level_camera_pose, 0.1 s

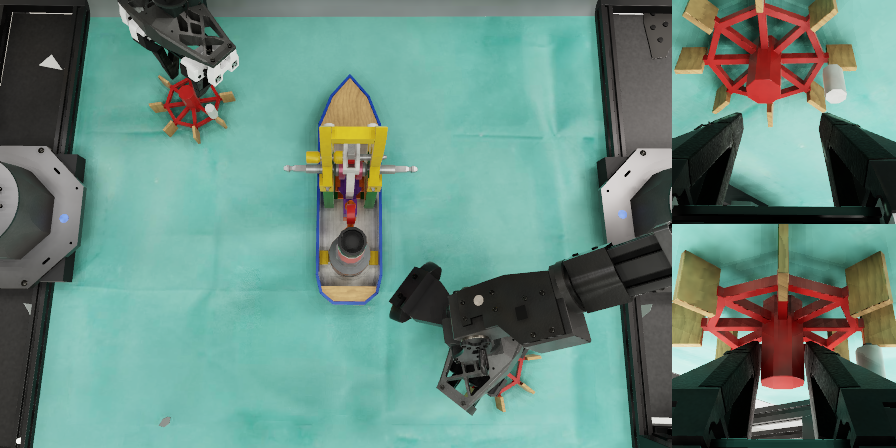R 212 651 -67, 39 87 -30, 61 0 79, 21. L -208 598 319, -14 97 -21, 80 -2 -59, 44. Camera 687, -1 98 19, 100 1 0
R553663233539587470561500579021 L448649330486597479580498441044

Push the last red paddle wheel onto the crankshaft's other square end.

R553663233539587470561500579008 L446651331485596479581500441044
